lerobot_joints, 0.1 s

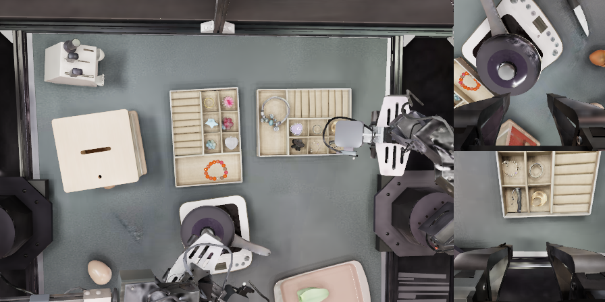R joints -49 -15 42 -2 65 -47, 187 -330 106, -2 -4 -100, 100 -2 -2, 39. L joints -7 14 5 0 72 25, -46 61 138, 1 2 -100, -82 57 1, 46. Camera 211 39 868, -7 -7 -99, -1 -100 7
{"right_j1.pos": -49.2, "right_j2.pos": -14.8, "right_j3.pos": 42.4, "right_j4.pos": -2.0, "right_j5.pos": 64.7, "right_j6.pos": -46.7, "right_grip.pos": 71, "left_j1.pos": -6.6, "left_j2.pos": 13.9, "left_j3.pos": 4.8, "left_j4.pos": 0.4, "left_j5.pos": 71.6, "left_j6.pos": 25.2, "left_grip.pos": 84}

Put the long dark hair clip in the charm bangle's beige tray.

{"right_j1.pos": -54.0, "right_j2.pos": -16.7, "right_j3.pos": 39.7, "right_j4.pos": -1.5, "right_j5.pos": 68.1, "right_j6.pos": -51.5, "right_grip.pos": 73, "left_j1.pos": -8.7, "left_j2.pos": 7.1, "left_j3.pos": 12.5, "left_j4.pos": 0.5, "left_j5.pos": 70.0, "left_j6.pos": 23.2, "left_grip.pos": 83}
